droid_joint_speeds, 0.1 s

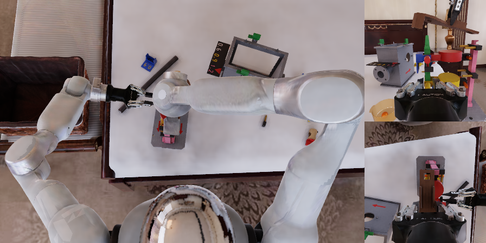R joints 67 78 -92 109 14 -2 -58, 421 18 294, 28 -2 -96, 11 99 1, 36. L joints 10 -49 46 -50 -64 -28 79, 497 89 155, -9 -98 -17, -100 9 -1, 22. Camera 51 11 1278, 31 -1 -95, 0 -100 1

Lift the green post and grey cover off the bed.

[-0.26, -0.02, 0.24, -0.10, -0.13, -0.06, -0.22, 1.00, -0.09, 0.01, 0.20, 0.00, -0.10, -0.05, -0.03, 0.78]
